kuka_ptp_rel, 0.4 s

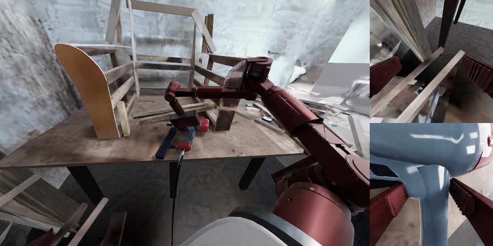R joints 23 63 -20 -73 85 107 88, 558 -461 59, -3 -54 -84, -74 -56 38, 56. L joints 74 90 -77 -82 10 45 -16, 615 394 -289, 75 0 -66, -2 -100 -2, 92. Base. Head -36 33. Camera 87 -31 508, 67 -52 -53, -58 -81 6

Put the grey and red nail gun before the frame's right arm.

R: PTP_REL {A1 0.84, A2 -0.89, A3 0.11, A4 -3.81, A5 0.49, A6 0.33, A7 1.49}
R: GRIP(14.3)
